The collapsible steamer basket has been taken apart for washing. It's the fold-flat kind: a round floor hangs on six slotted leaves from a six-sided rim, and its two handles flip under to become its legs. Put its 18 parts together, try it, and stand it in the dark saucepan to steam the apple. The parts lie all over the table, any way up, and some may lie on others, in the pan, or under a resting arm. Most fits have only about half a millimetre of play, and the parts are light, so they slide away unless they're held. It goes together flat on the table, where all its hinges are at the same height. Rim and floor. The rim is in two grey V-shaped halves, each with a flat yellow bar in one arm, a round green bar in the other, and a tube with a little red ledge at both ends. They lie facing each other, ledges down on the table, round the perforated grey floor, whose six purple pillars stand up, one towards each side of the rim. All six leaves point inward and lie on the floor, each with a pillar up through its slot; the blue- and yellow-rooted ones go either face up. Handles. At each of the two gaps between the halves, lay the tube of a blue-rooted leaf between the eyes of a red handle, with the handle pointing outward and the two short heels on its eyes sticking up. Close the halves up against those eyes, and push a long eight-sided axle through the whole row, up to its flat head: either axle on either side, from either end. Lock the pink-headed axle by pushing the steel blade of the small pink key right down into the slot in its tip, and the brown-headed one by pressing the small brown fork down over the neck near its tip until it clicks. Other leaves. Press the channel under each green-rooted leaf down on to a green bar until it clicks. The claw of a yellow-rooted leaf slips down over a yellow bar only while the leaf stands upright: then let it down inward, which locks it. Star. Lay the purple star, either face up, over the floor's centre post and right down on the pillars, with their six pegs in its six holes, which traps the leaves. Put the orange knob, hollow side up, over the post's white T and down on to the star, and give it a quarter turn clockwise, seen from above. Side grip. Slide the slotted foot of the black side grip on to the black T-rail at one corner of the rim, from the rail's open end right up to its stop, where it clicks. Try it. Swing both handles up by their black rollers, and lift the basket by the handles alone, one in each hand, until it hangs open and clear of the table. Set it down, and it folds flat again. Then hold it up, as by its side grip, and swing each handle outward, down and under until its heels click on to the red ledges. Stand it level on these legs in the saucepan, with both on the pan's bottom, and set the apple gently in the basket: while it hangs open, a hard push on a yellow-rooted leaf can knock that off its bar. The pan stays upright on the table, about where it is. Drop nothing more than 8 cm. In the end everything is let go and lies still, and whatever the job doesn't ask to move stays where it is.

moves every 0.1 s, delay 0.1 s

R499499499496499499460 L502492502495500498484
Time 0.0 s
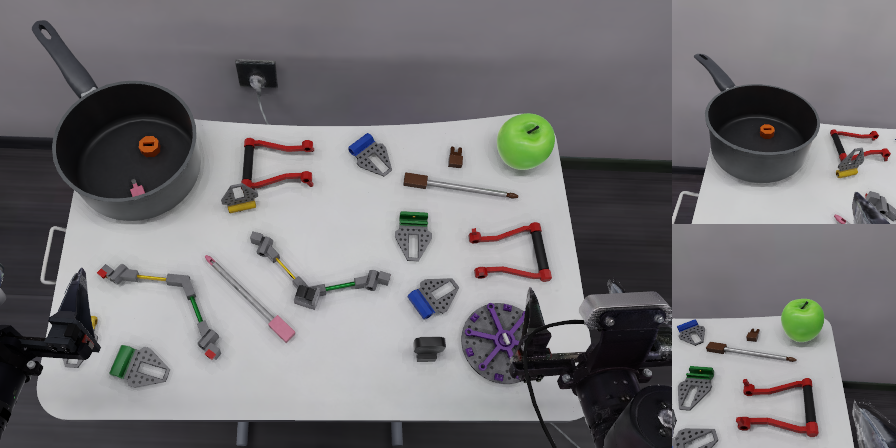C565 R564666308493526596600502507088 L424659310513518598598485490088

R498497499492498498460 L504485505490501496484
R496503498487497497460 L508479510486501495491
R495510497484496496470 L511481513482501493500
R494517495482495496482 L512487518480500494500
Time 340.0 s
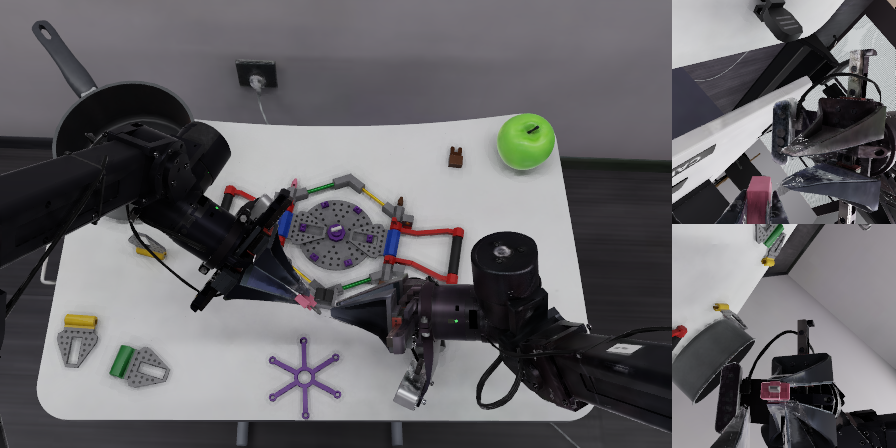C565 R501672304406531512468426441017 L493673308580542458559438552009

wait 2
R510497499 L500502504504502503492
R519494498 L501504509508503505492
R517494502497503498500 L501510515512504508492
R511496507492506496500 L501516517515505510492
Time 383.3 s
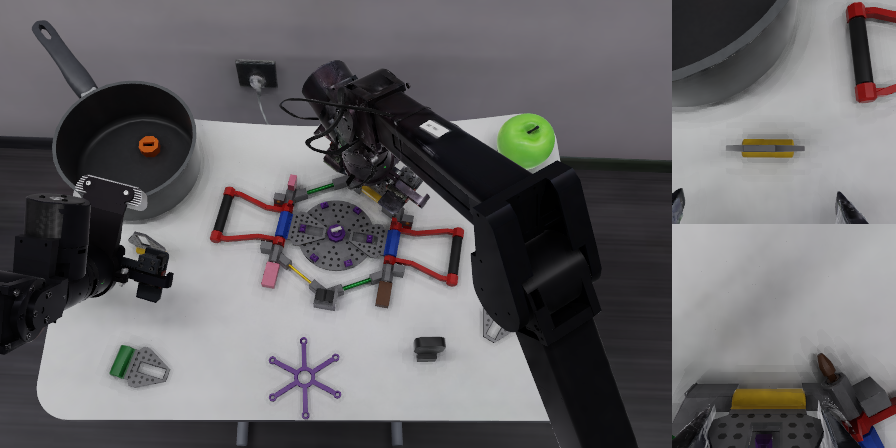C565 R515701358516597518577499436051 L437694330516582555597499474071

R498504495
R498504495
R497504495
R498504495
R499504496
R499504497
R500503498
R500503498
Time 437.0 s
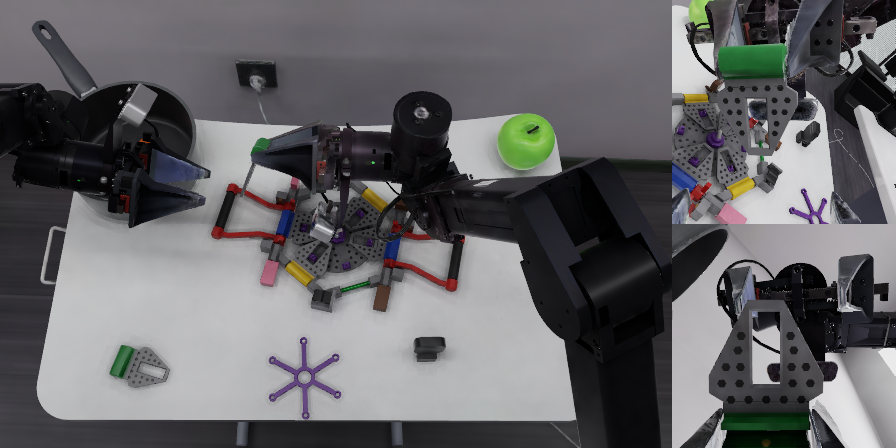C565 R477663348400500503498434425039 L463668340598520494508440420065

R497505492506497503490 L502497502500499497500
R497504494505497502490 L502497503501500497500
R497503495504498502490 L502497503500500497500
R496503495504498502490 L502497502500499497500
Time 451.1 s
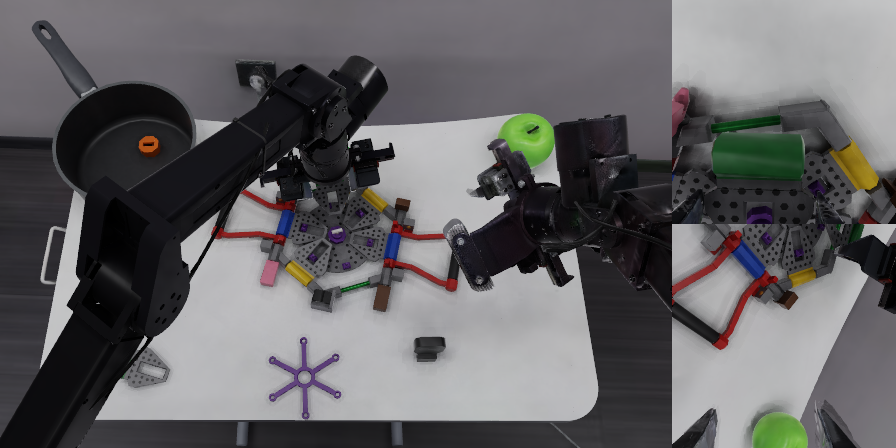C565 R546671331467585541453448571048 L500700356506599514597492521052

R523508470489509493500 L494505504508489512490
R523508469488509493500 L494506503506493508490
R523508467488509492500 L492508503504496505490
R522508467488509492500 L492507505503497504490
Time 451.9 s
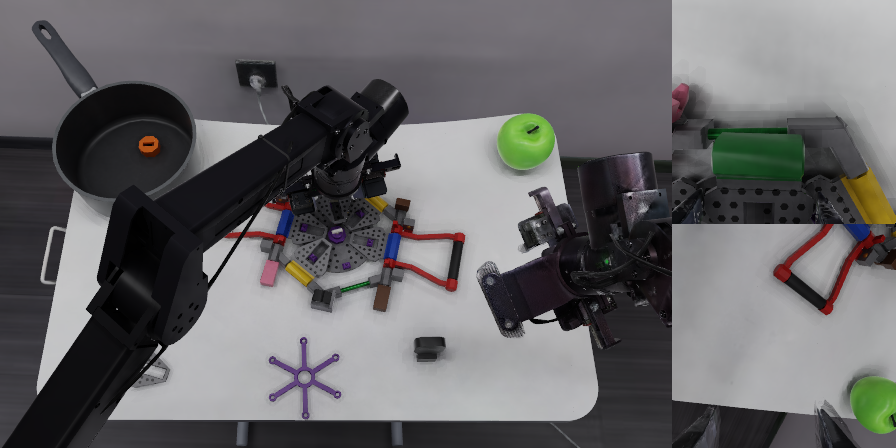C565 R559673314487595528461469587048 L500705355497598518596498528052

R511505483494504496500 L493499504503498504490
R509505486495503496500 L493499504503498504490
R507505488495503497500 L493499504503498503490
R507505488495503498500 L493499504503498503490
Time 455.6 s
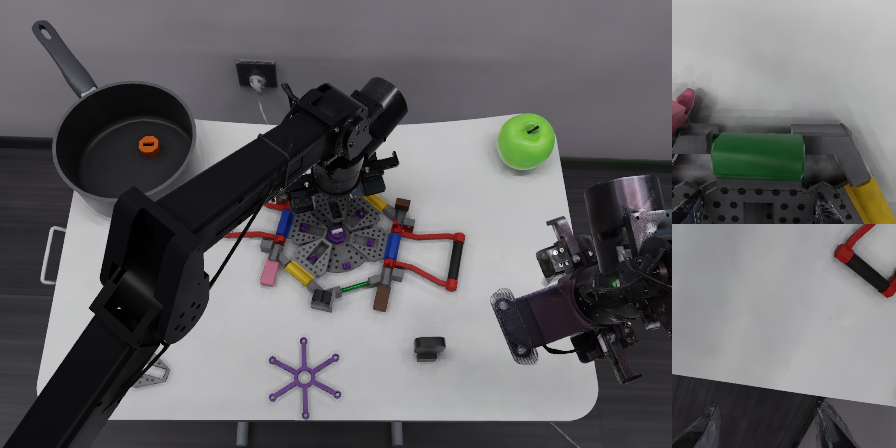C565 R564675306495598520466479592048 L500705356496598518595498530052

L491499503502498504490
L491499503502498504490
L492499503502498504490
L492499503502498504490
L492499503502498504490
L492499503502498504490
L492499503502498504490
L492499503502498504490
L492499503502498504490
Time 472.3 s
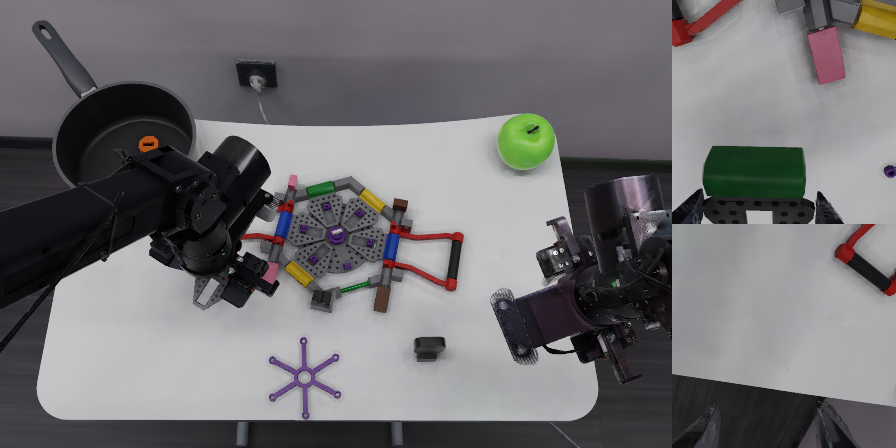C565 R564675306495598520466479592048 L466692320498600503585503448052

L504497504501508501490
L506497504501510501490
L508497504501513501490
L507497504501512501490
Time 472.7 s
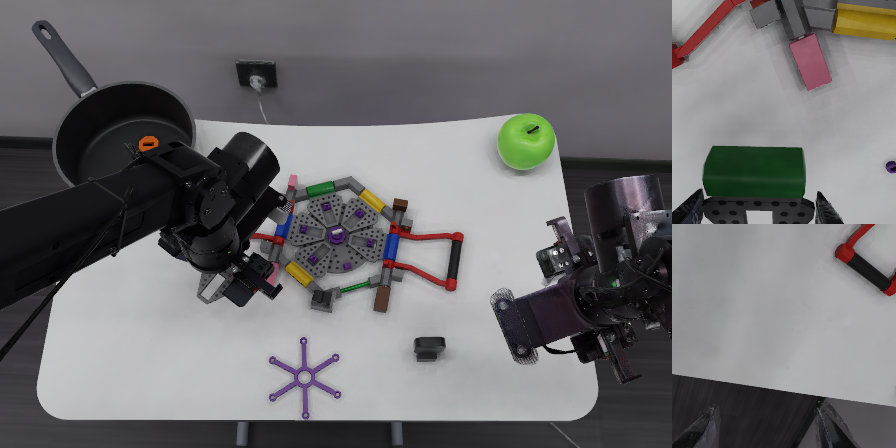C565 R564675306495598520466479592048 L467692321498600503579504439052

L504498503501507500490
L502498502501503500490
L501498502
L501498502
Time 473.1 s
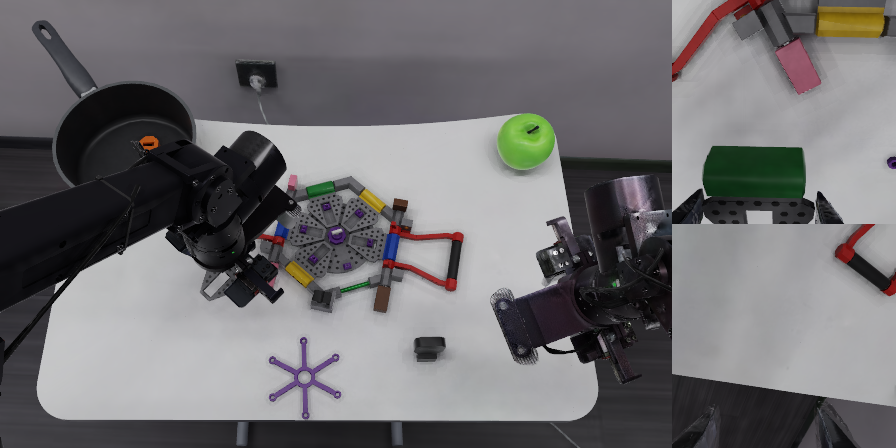C565 R564675306495598520466479592048 L468692321497600503575504434052

L501498502
L501498502
L501498502
L501498502
L501498501
hold
L506499503500508500490
L511498505500516501490
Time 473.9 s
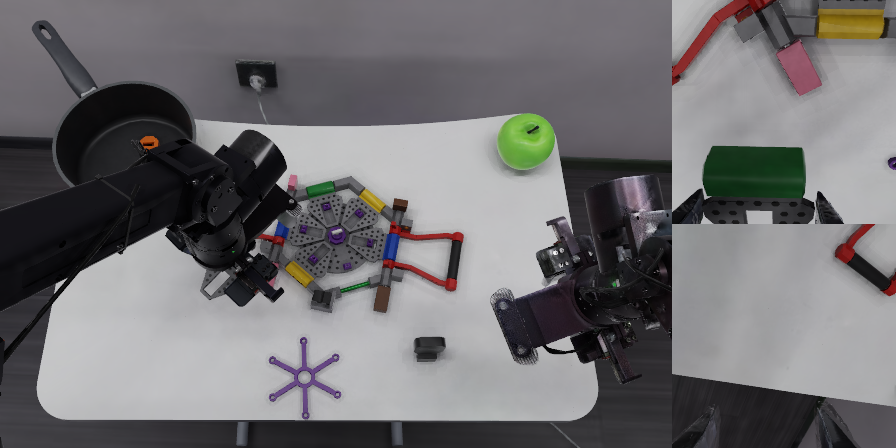C565 R564675306495598520466479592048 L469691322498600504573505432052

L513499505500521502490
L512499503500522502490
L512499503500522502490
L513499503500522502490
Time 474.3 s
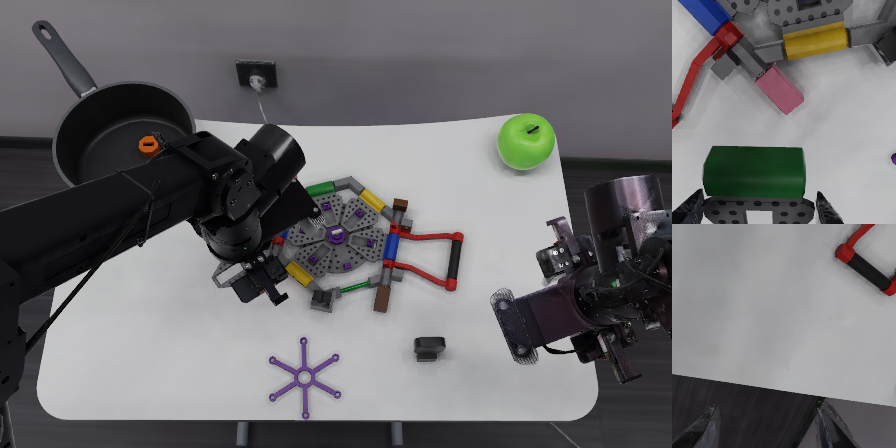C565 R564675306495598520466479592048 L474691324497600505553506415052

L513500503500523502490
L513500503500523502490
L513500503500522502490
L513500503500522502490
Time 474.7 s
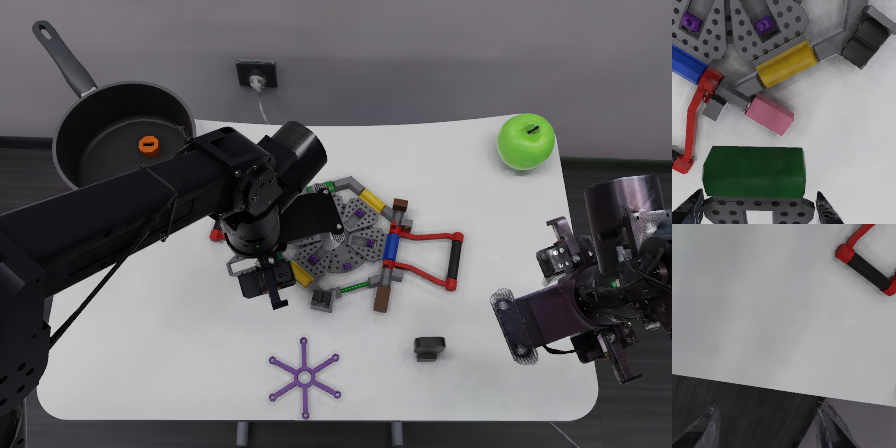C565 R564675306495598520466479592048 L479691326497600506527507404052

L513501502500522502490
L513501502500523502490
L513501502500523502490
L513501502500522502490
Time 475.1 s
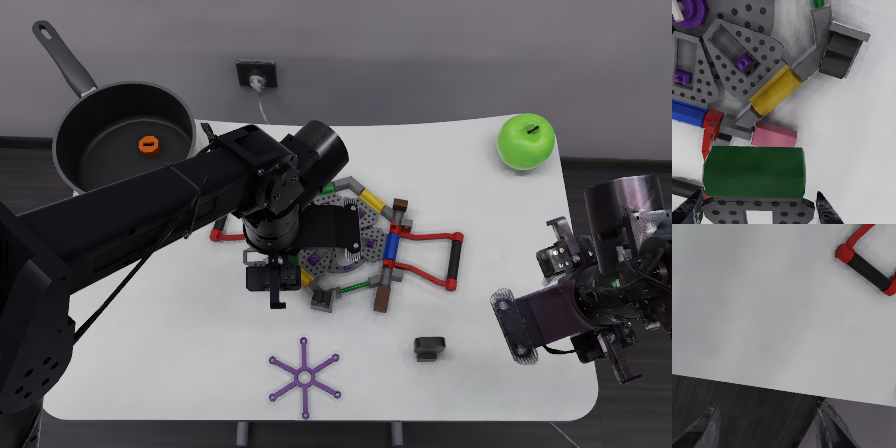C565 R564675306495598520466479592048 L484691327497600508499508400052

L514502501500522502490
L514502500499522503490
L514502500499523503490
L513502500500523502490
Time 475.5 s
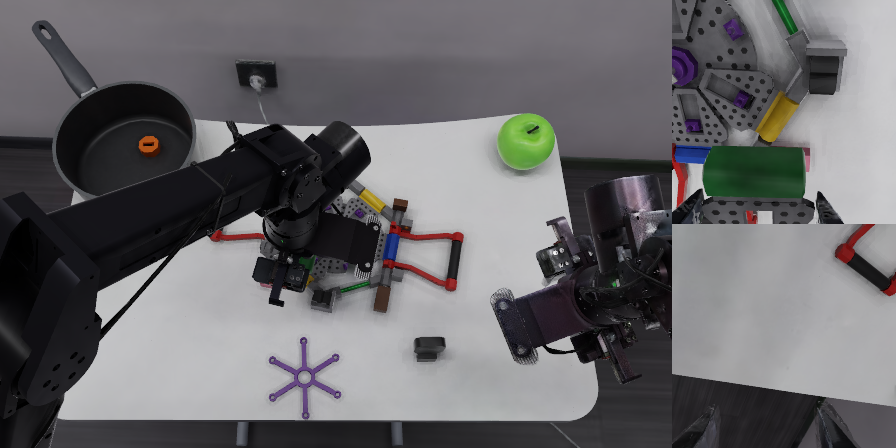C565 R564675306495598520466479592048 L489692328496600508472507404052

L513503500500522502490
L514503501500522502490
L514503500500522502490
L514504499500523502490
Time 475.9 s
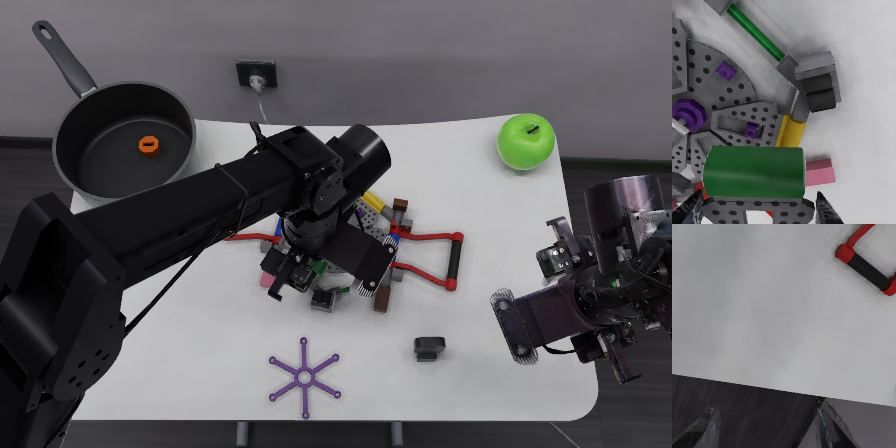C565 R564675306495598520466479592048 L494694328496600509447506416052

L514504498500523503490
L514505499500522503490
L514505498500522503490
L513506498500522502490
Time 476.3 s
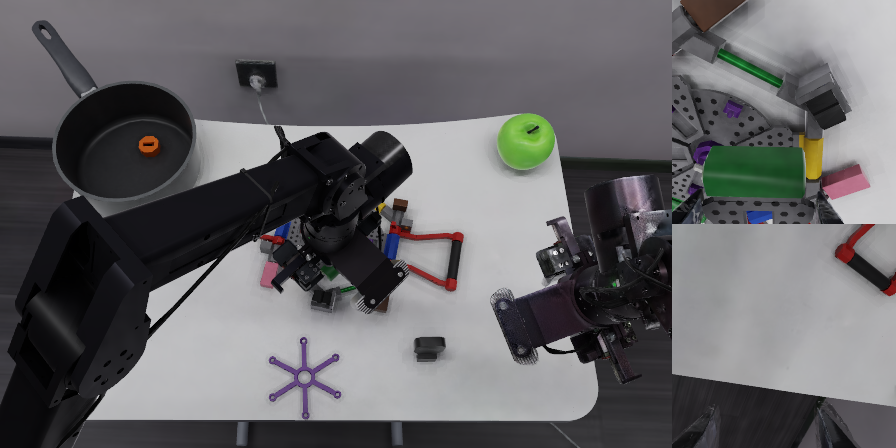C565 R564675306495598520466479592048 L499696328496599511425504434052

L513507498500523502490
L514508498500523502490
L513510498500520502490
L511510498500515502490
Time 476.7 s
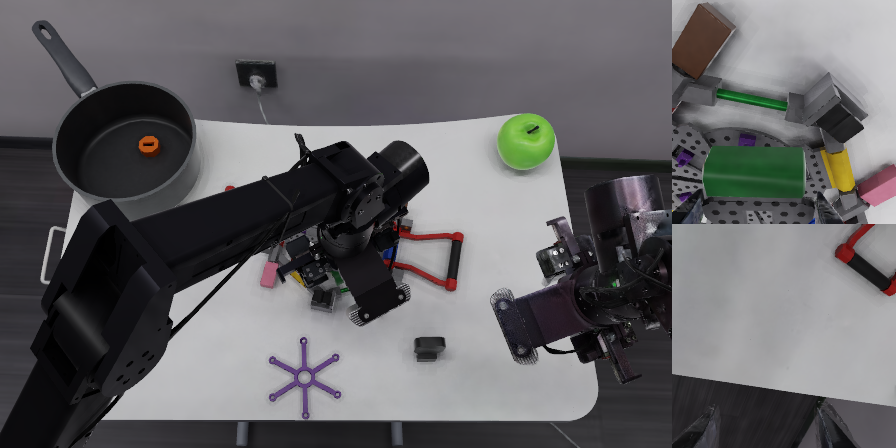C565 R564675306495598520466479592048 L503699328496599511410501456052

L508509499500512501490
L506508499500509501490
L504504500500506500490
L503505499500503500490
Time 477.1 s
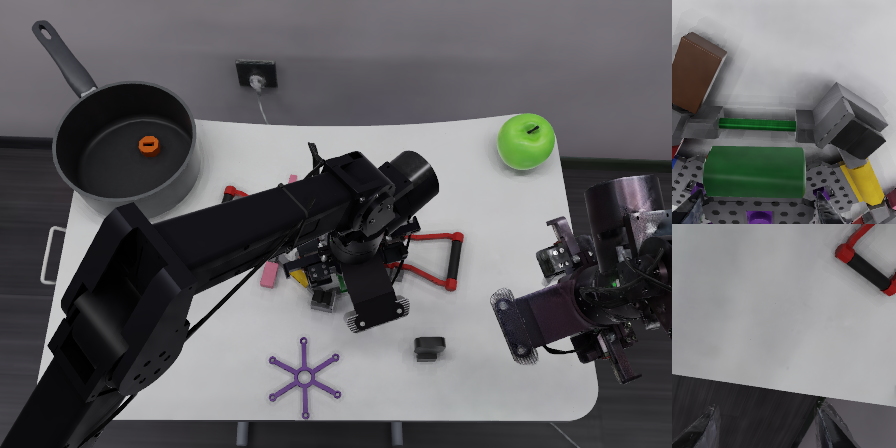C565 R564675306495598520466479592048 L505702328496599511406500467052

L502506499
L502508499
L501509499
L501505499
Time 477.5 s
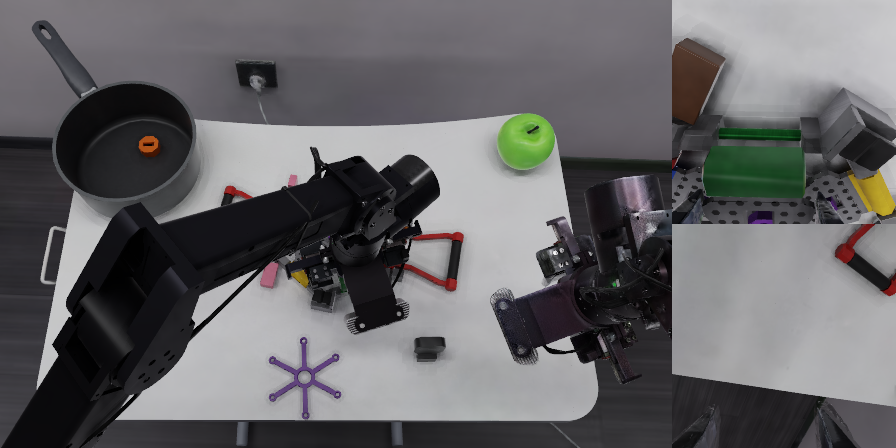C565 R564675306495598520466479592048 L506705328496599512405500468052

L500502498
hold
hold
hold
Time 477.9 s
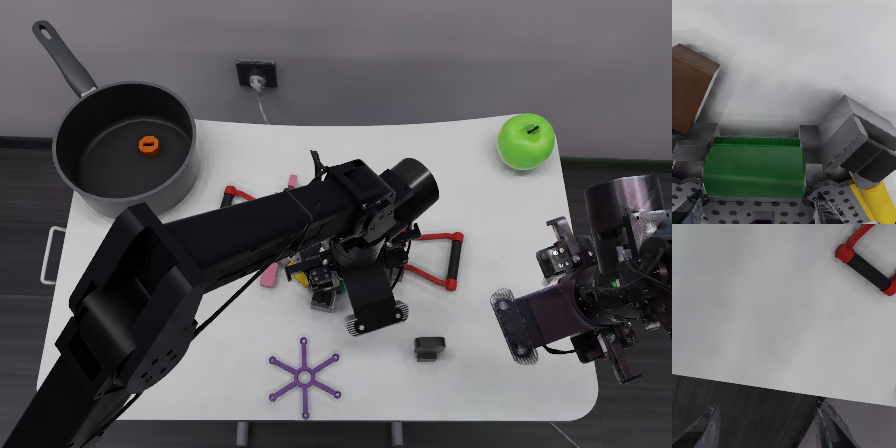C565 R564675306495598520466479592048 L505705328496599512405500468052

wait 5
L502501500
L502502499499501499490
L502502500
L501502500
L500502500
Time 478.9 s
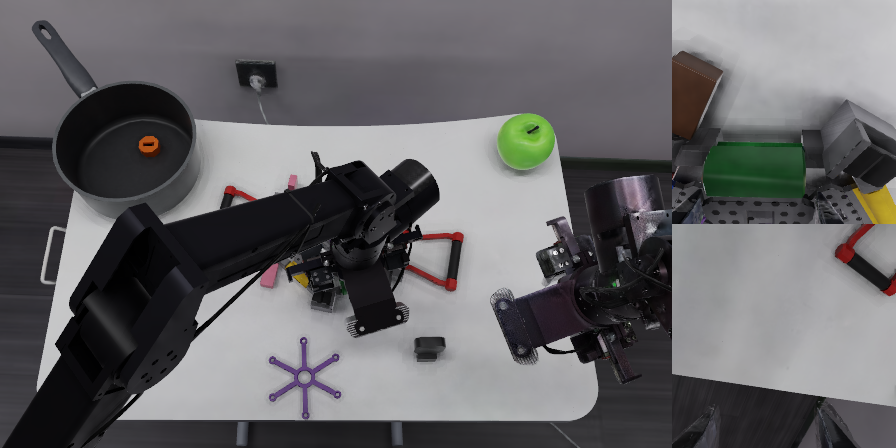C565 R564675306495598520466479592048 L506706327497599511405500469052

L500504500
L500507500
L500509500
L499508500
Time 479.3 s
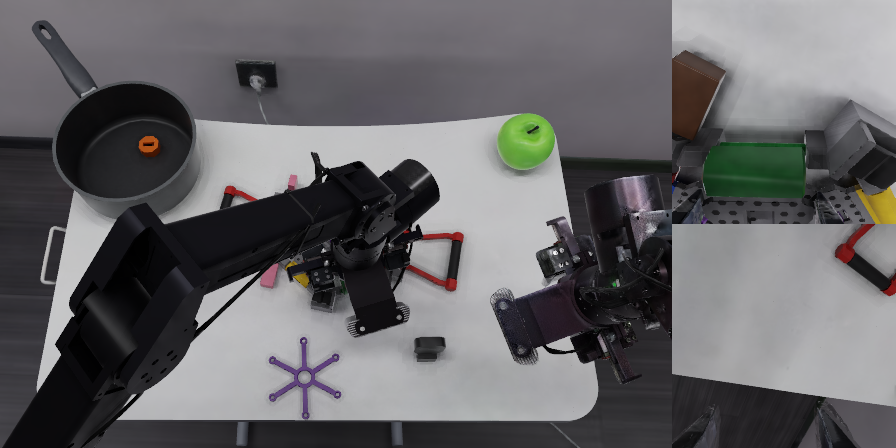C565 R564675306495598520466479592048 L506706328497599512405501469052

L498509499
L498510498
L498511498498499501490
L497511498
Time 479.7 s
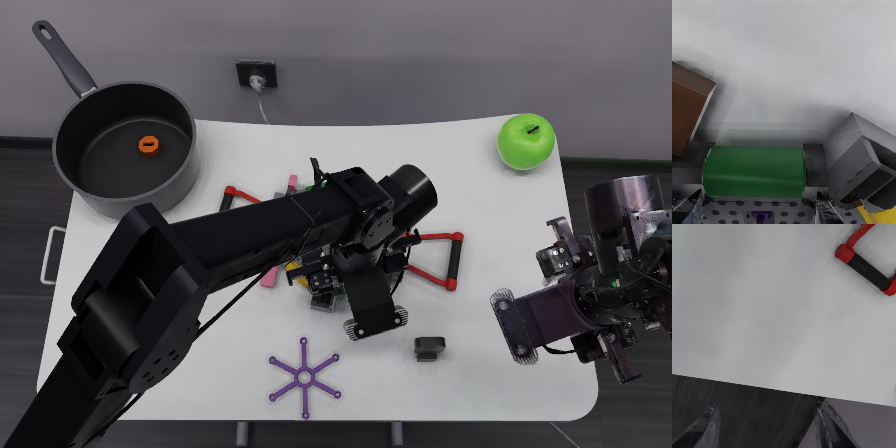C565 R564675306495598520466479592048 L506709327497599511405501469052

L497511497
L497511497
L497509497
L497506497
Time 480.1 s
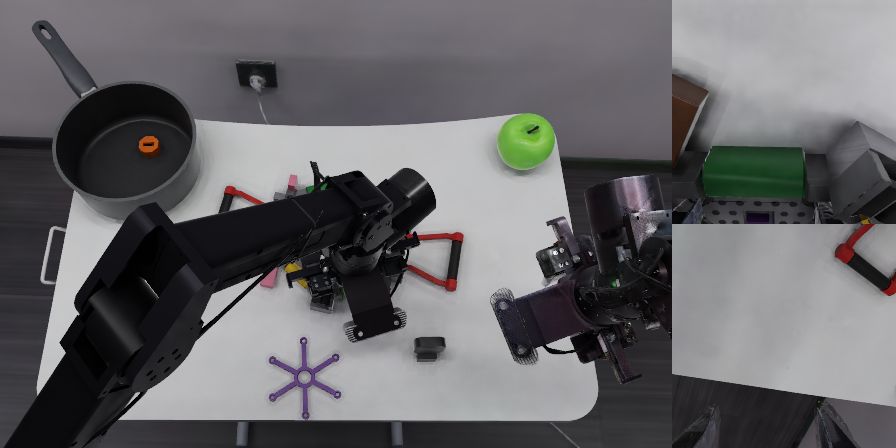C565 R564675306495598520466479592048 L506710327497599511405501469052

L497506497
L497506497
L497506497
L497506497
L498505498
L498505498
L499502499
L500499500500500500490
L500500500500500500514
hold
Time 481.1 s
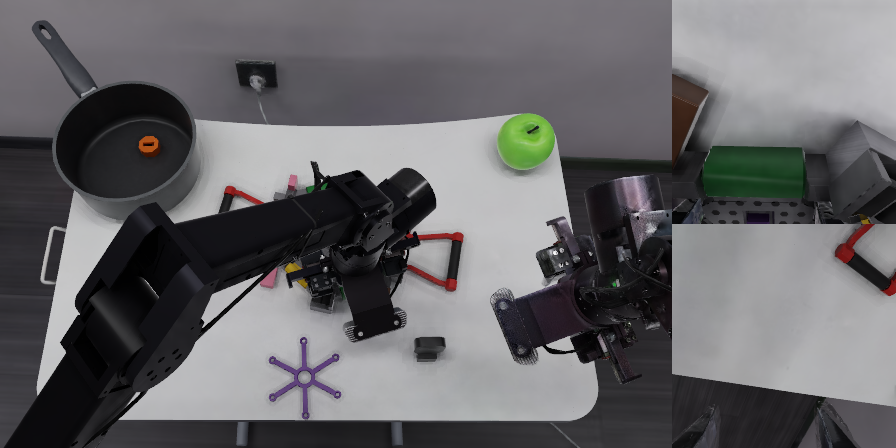C565 R564675306495598520466479592048 L506710327497599511405500469052

hold
L499500500500500500493
L500500500500500500491
L500499500500499500494
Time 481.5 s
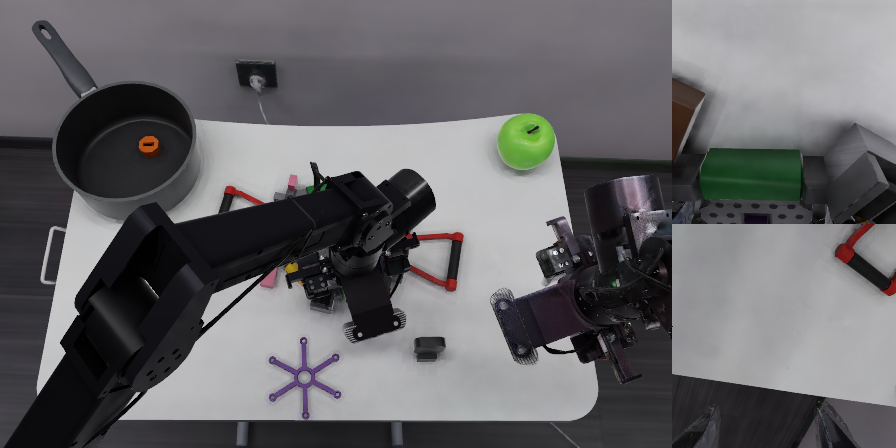C565 R564675306495598520466479592048 L505710327496599511405500469056

hold
hold
hold
hold
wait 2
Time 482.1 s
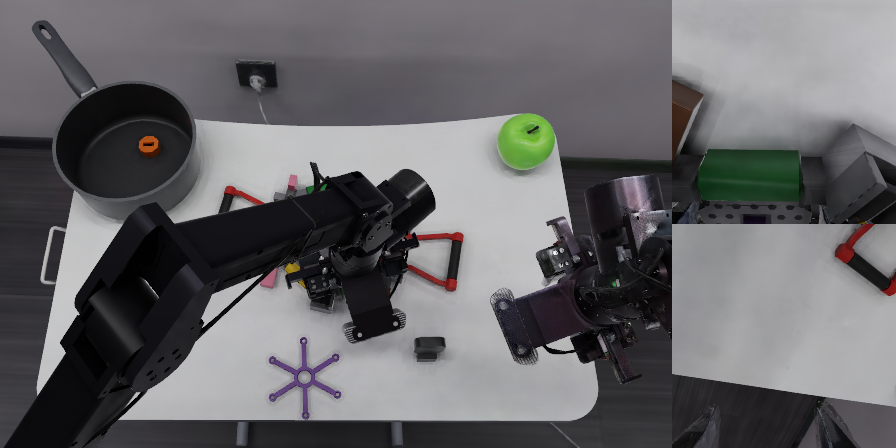C565 R564675306495598520466479592048 L505710327496599511405500469055

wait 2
L501493500
L501486499
L497481503500495499500
L494479508500490498500
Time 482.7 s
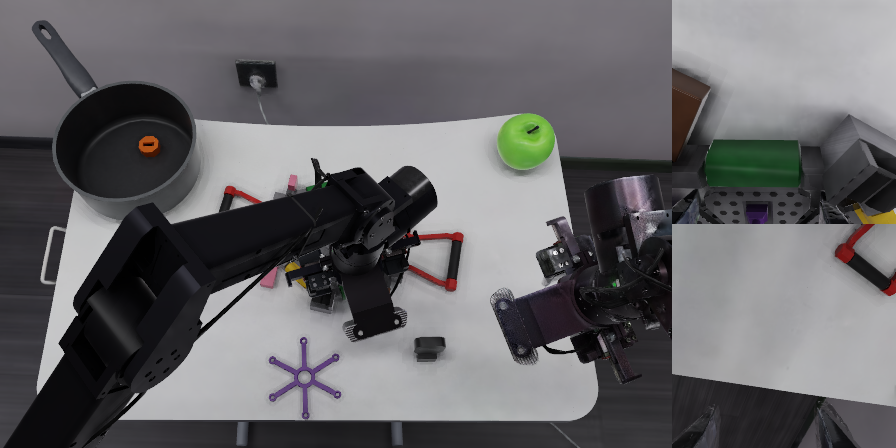C565 R564675306495598520466479592048 L505707327496599511405500468055

L490482514500484497487
L487485517500480496487
L485487518500478496492
L485487518500478496500
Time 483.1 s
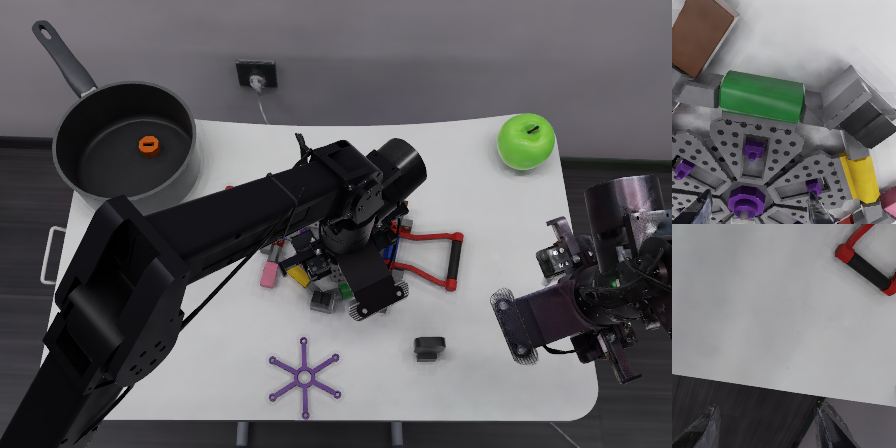C565 R564675306495598520466479592048 L501701333497599511415503447043

L486488516500478496500
L486489516500478496500
R487498505499498502478 L485490516500478495500
R474496511498497503478 L484490516500478495500
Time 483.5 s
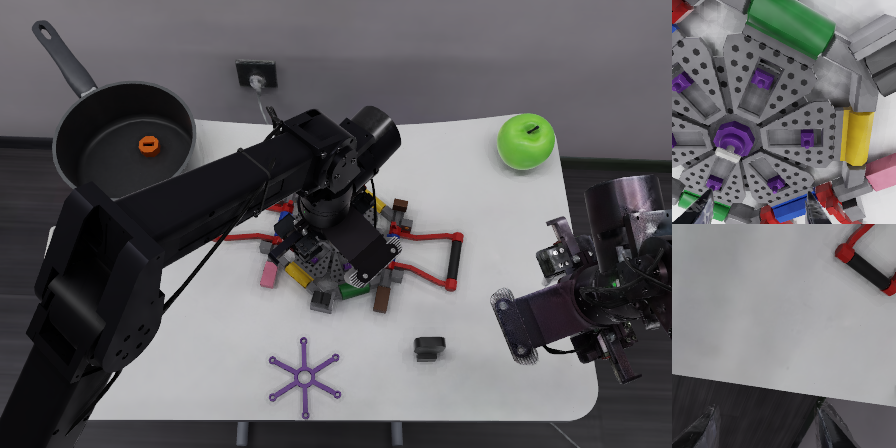C565 R563675307495598519465480592040 L496697339499599511433507426042

R465498512497496505487 L486491514500480496500
R463502509496497505500 L488493512500483497500
R462504508495497505500 L490494510500485497500
R461506507496497505500 L490493510500485496500
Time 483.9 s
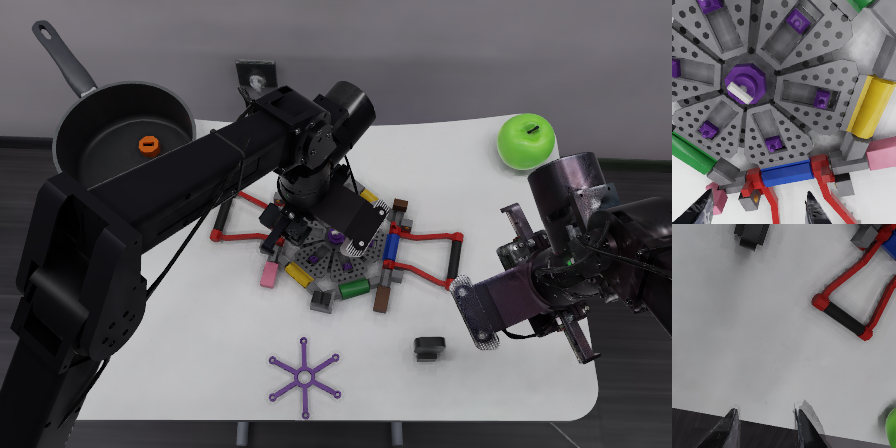C565 R549676310490599513460484590027 L491695343499599511451509413042

R461507505496497505500 L489493511500485496500
R461508503496497505500 L489493511500485496500
R461508501496497504500 L489493511500485497500
R461509498496497504500 L489493510500485497500
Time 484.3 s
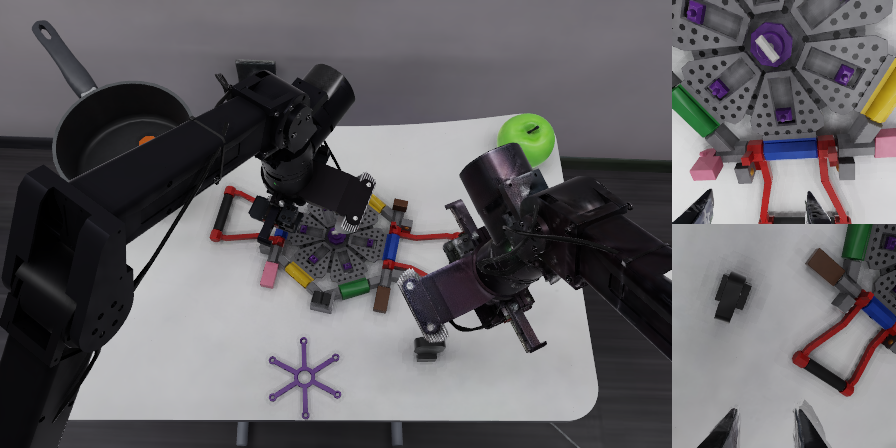C565 R535679311485599507456487589027 L486693347501599511469510406042

R462510497496497503500 L489494510500485497500
R463511495496497503500 L488494510500485497500
R463512493496498503500 L488493510501484496500
R463512492495498503500 L488494510501485496500
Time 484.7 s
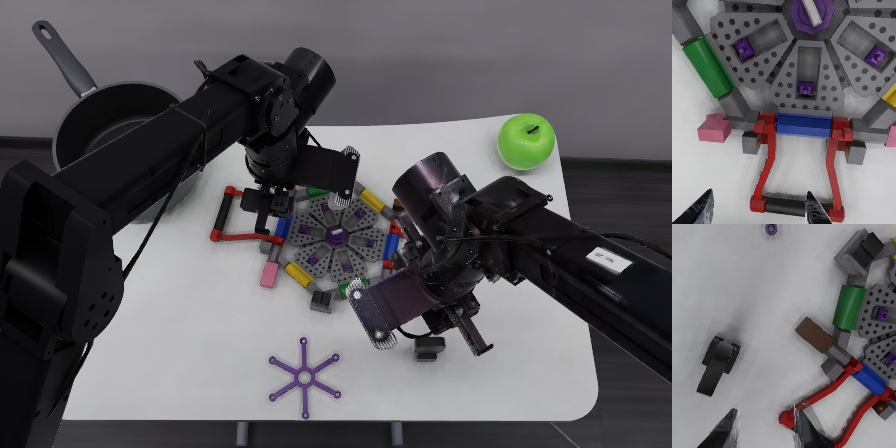C565 R522684309483599500452492587027 L482692351501599511487511401042

R464513490495498503500 L489494510501485496500
R465514488496498502500 L489495510500485497500
R466514487496498502500 L489494510500485497500
R468516486496498502500 L488495510500485497500
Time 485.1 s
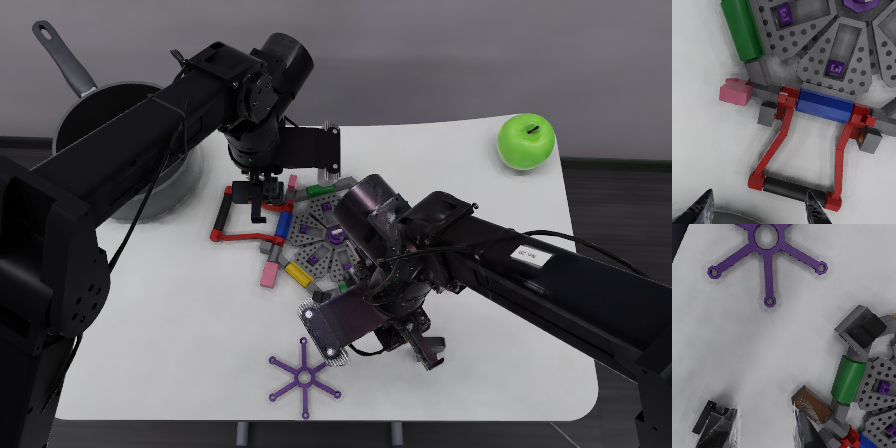C565 R509691304483598494448496585027 L477690354502599512506512401042

R470519484495498502500 L487497509500485497500
R472520484495498501500 L487496509500485497500
R482511490497499502500 L485495511501482496500
R491502497 L482494512501480495500
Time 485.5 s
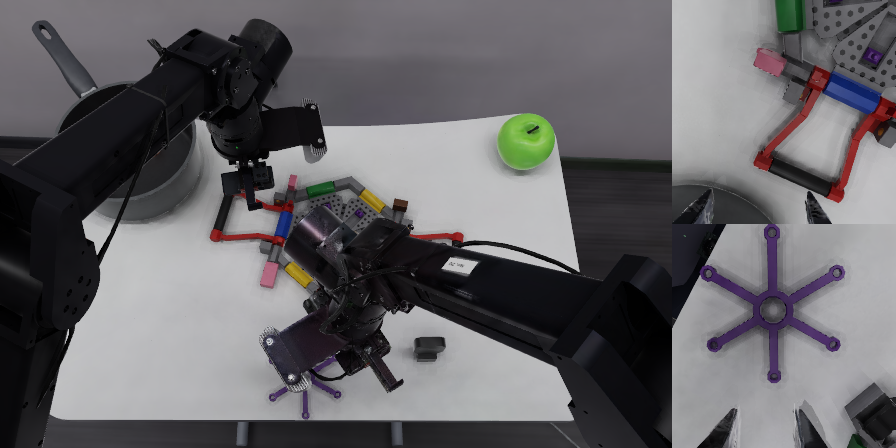C565 R500698298483598488445501583027 L472689357503599512526511404042

R497498500 L481493513501478495500
R498498500 L480493513501477495500
R498498500 L480493512501477495500
R498498500 L480493512501478495500
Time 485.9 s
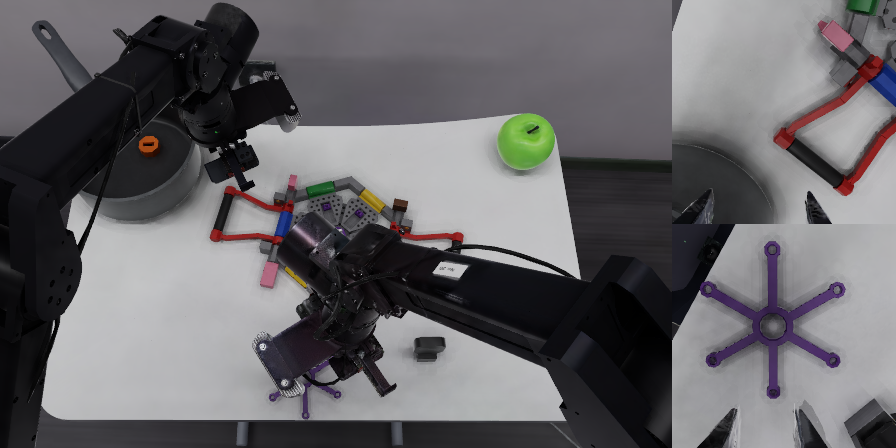C565 R499698298483598488445500583027 L464687362504599513552509415042

R498498500 L480493512501478495500
R498498500 L480493512501478495500
L480493511501478495500
L479493510501478495500
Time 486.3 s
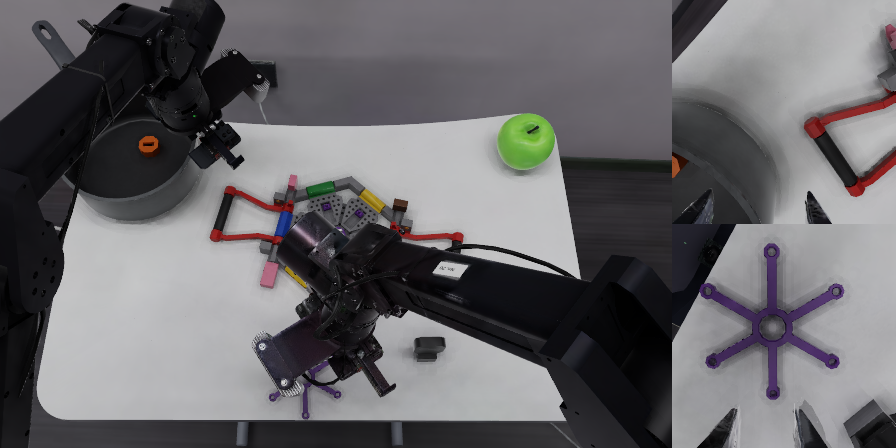C565 R499697298482598488445500584027 L456686365505599515573506432042

L478493510501478495500
L478493510501478495500
L478494510501478495500
L478494510501478495500
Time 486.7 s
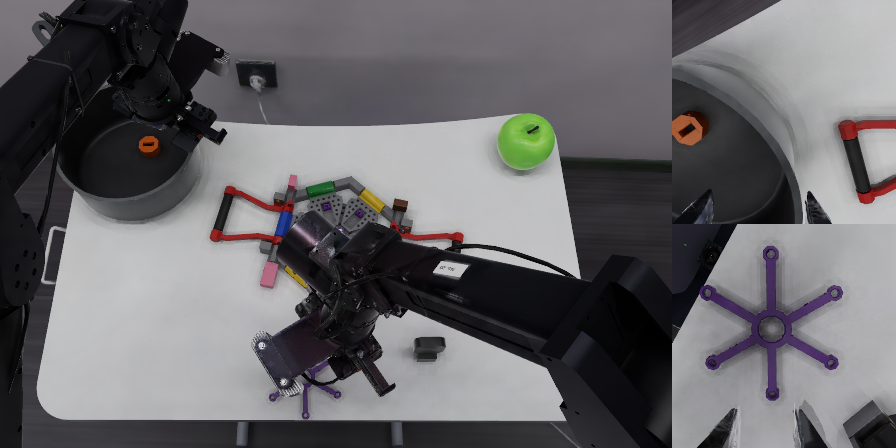C565 R499697298482598488445500584027 L448685368505599516589502455042

L478495509502478495500
L478496508502478495500
L478497509502478495500
L478498509501478495500
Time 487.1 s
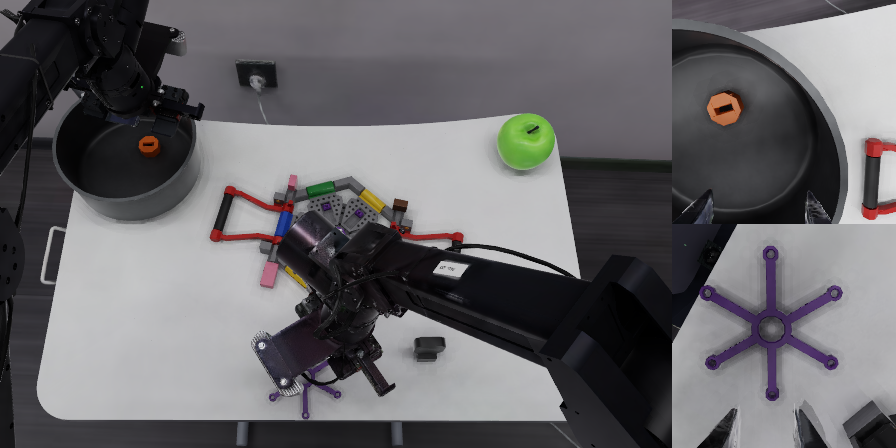C565 R499697298482598488445500584027 L439684371506598518598498481042

L477504508501478495500
L477510507502478495500
L487516507502486497500
L496516509502494499500
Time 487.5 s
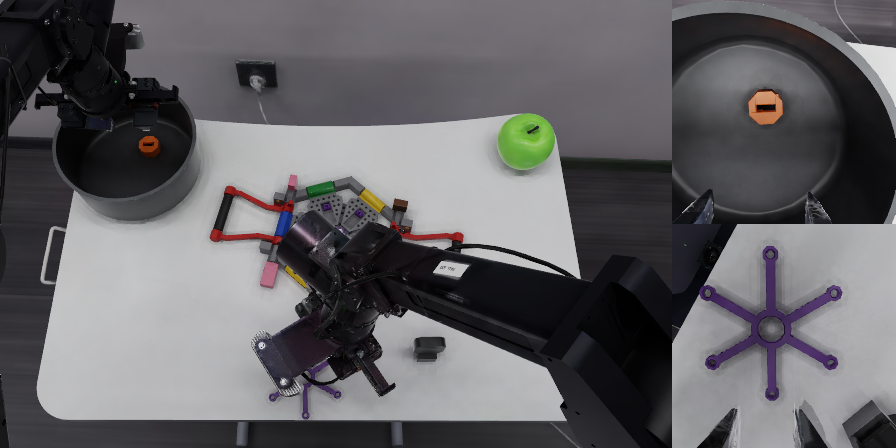C565 R499697298482598488445500584027 L430687372506598519600493506042

L502515509
L501517506
L500514505
L500511505
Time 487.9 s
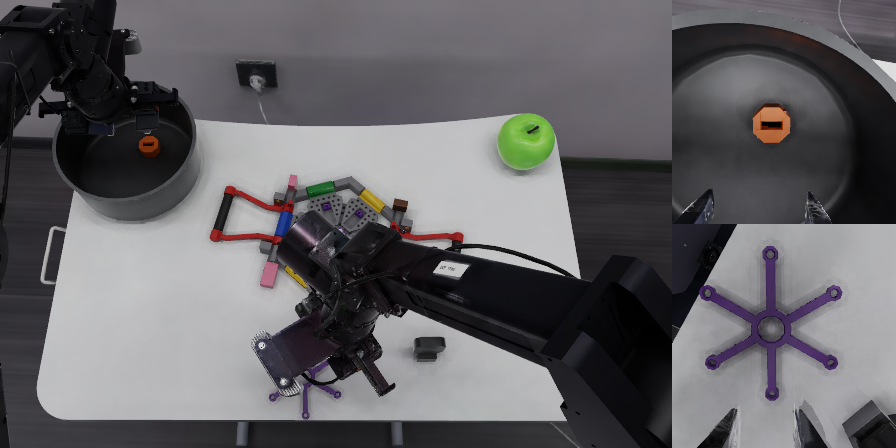C565 R499697298482598488445500584027 L431692374506598521599493507042

L500510504
L500511504
L500511504
L500511503
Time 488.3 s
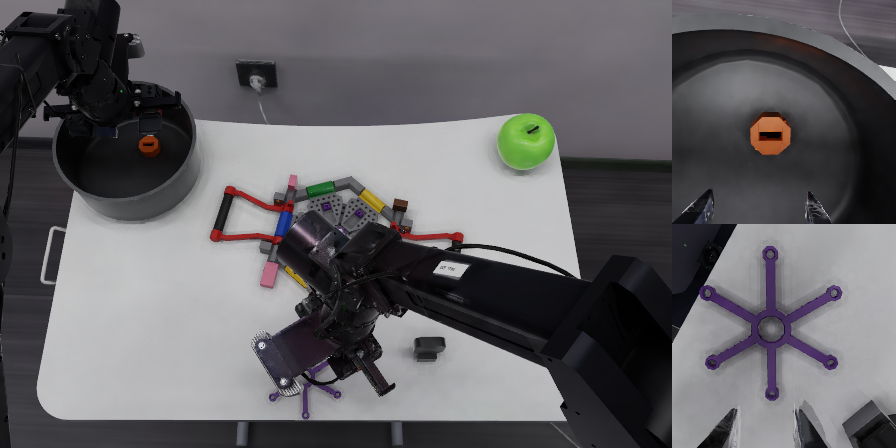C565 R499697298482598488445500584027 L431695375506598521599493507042

L500507503
L500504502
L499503502
L499502502
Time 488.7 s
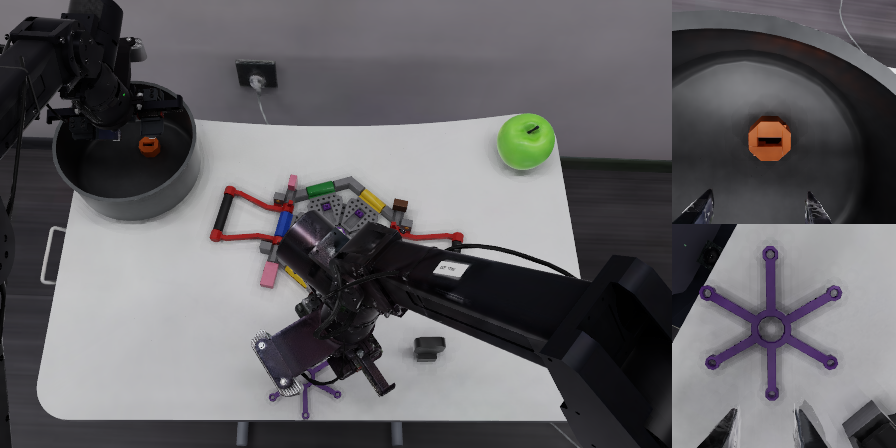C565 R499697298482598488445500584027 L431696375506598521599492507042

L499502502
L499502502
L499502502
L499502502
L499502502
L499502502
L499502501
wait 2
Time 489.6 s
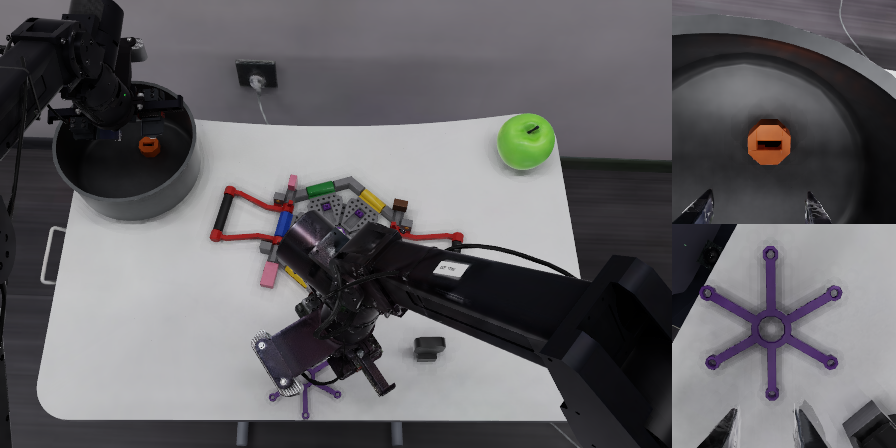C565 R499697298482598488445500584027 L431697375506598521599492507042

hold
R499510499
R498518499
R498522499
R499518499
R498514499
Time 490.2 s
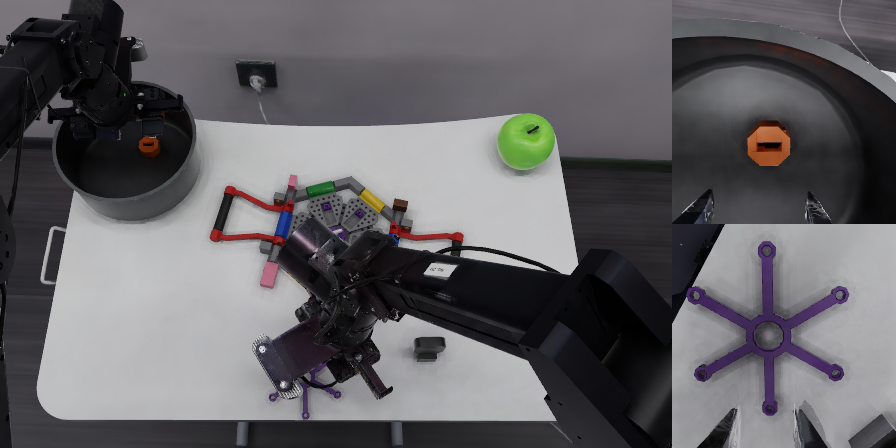C565 R499703298481598488446500584027 L431697376506598521599492507042

R498513498
R498512498
R498511498
R499509499
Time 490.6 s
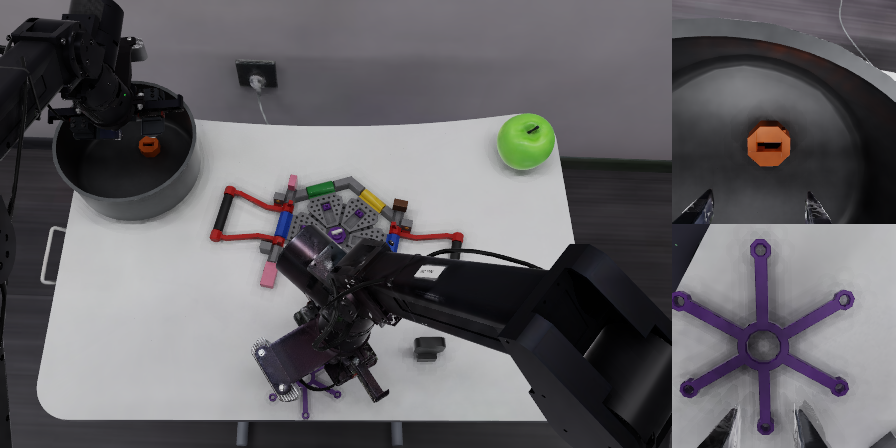C565 R498706298481597488446500584027 L431697376506598521599492507042

R500510498
R500510498
R500509498
R500506498
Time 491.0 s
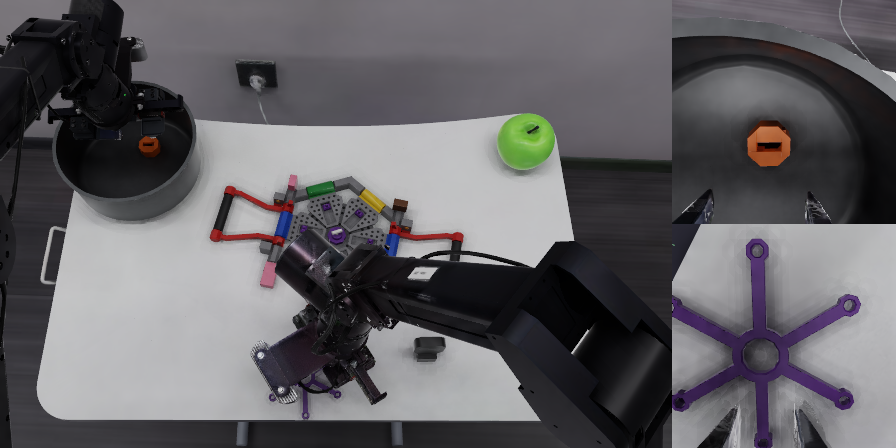C565 R498708298481597488446500584027 L431697376506598521599492507042

R500504498
R500504498
R501504499
R501504499500500499474
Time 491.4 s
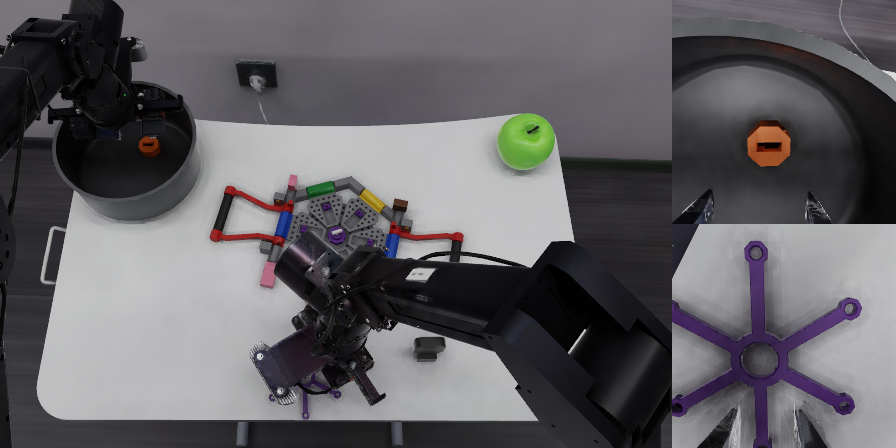C565 R497709298481597488446499584027 L431697376506598521599492507042

R501503499500500499474
R501503499500500499486
R501503499
R501503499
